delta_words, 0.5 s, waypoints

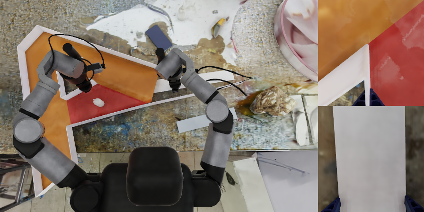R 124 1056 323, 24 97 4, 16 0 -99, 66. L -313 1011 289, 6 100 1, 49 -2 -87, 3. Camera 1068, 4 98 18, 100 -4 0

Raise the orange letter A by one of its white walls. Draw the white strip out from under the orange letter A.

R right 177 up 2 away 42 ccw 2 close 21 L right 0 tipaway 0 close 3
